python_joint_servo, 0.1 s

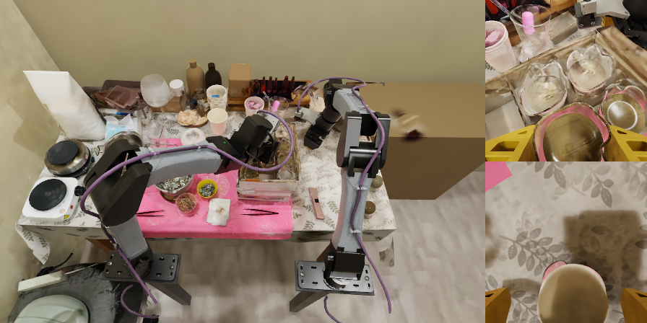R joints -1 135 111 -60 -13 -64, 477 -246 32, 10 22 -97, 90 -44 -1, 72. L joints -50 100 67 -5 -16 -12, 351 -71 166, 71 -40 -58, -50 -87 -1, 42. Camera -171 -28 840, 55 3 -84, 5 -100 0
right.servo_j([-0.020, 2.362, 1.935, -1.054, -0.226, -1.124])
right.gripper.move(0.072)
left.servo_j([-0.866, 1.739, 1.177, -0.093, -0.280, -0.201])
left.gripper.move(0.042)

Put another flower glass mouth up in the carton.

right.servo_j([-0.020, 2.367, 1.934, -1.039, -0.233, -1.100])
left.servo_j([-0.866, 1.745, 1.180, -0.093, -0.279, -0.202])
left.gripper.move(0.000)
